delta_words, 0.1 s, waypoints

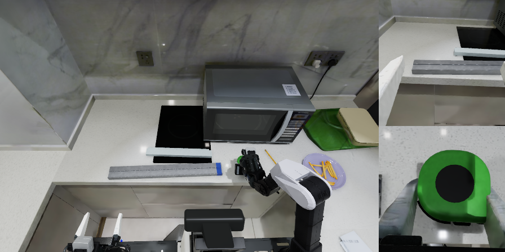R 266 827 448, 3 65 76, 100 -1 -3, 66. L -277 670 168, 2 -4 100, 100 0 -2, 101. Camera 885, 0 77 64, 100 0 0

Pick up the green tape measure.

R left 4 up 3 ccw 4 tipleft 2 close 41 L right 8 up 14 away 3
